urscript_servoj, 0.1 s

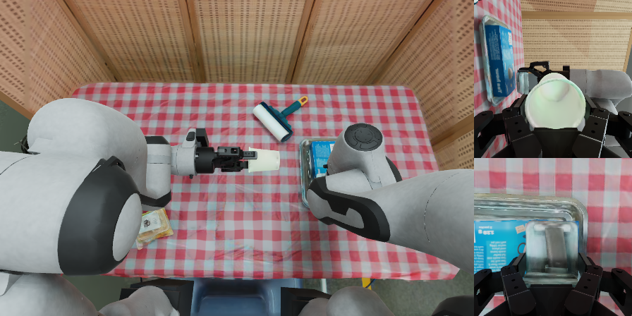R joints -66 0 62 -157 -22 156 58, 391 -286 90, -1 -15 -99, -100 -6 1, 64. L joints -20 22 16 -142 -100 86 27, 418 -29 193, 5 -100 1, 0 1 100, 65. Camera 150 -10 878, 37 3 -93, 6 -100 -1
servoj([-1.1518, 0.0035, 1.0861, -2.7393, -0.3787, 2.7230, 1.0053]) # right
rq_move(64) # right
servoj([-0.3535, 0.3814, 0.2868, -2.4839, -1.7378, 1.5037, 0.4785]) # left
rq_move(61) # left

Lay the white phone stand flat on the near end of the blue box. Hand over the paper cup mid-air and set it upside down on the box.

servoj([-1.1570, 0.0208, 1.0829, -2.7359, -0.4077, 2.7352, 1.0289]) # right
rq_move(184) # right
servoj([-0.3533, 0.3822, 0.2876, -2.4840, -1.7331, 1.5069, 0.4781]) # left
rq_move(60) # left
